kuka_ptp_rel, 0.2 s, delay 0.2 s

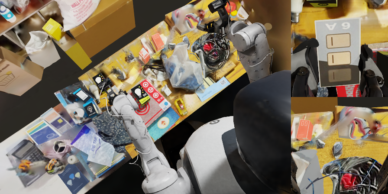R joints -53 -65 81 -111 -65 10 79, 564 -254 327, 81 11 -57, 14 -99 2, 120. L joints 78 -93 -94 -112 94 6 -84, 449 295 132, 51 12 -85, 22 -97 0, 52. Camera 175 226 1129, 20 -7 -98, -39 -92 -1

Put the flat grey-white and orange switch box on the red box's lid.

L: PTP_REL {A1 5.28, A2 -0.60, A3 1.76, A4 -5.31, A5 0.79, A6 0.19, A7 0.01}
L: GRIP(30.0)
